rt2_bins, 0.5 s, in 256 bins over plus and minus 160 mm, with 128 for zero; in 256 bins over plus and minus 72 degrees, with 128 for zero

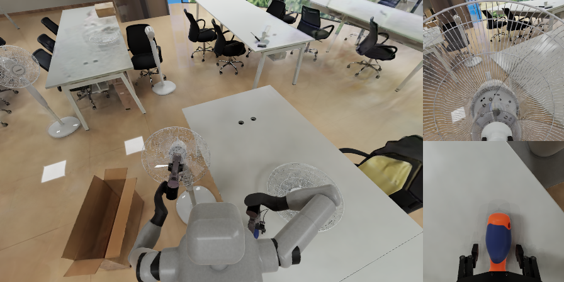R 180 -245 21, -17 -16 -97, 45 87 -22, 58. L 565 198 206, 91 2 -40, -8 -97 -22, 32. Camera -107 5 1189, 65 -3 -76, -9 -100 -3

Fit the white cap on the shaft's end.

0 128 128 128 128 128 128 47 125 128 129 171 133 109 177
